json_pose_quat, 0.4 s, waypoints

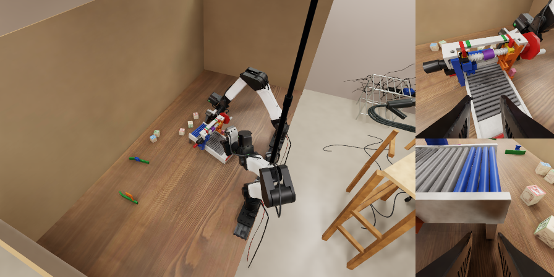R 423 -132 29, 24 86 -45, 97 -19 15, 31. L 232 40 163, 78 -50 -36, -53 -85 3, 32. Camera -65 832 1046, 31 -62 -72, -90 -44 0
{"right": {"position": [0.423, -0.132, 0.029], "rotation": [0.282, -0.631, -0.571, -0.443], "gripper": 0.031}, "left": {"position": [0.232, 0.040, 0.163], "rotation": [0.167, 0.796, -0.219, 0.539], "gripper": 0.032}}

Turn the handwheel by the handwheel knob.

{"right": {"position": [0.430, -0.141, 0.038], "rotation": [0.258, -0.632, -0.572, -0.454], "gripper": 0.036}, "left": {"position": [0.232, 0.041, 0.163], "rotation": [0.167, 0.796, -0.218, 0.539], "gripper": 0.033}}
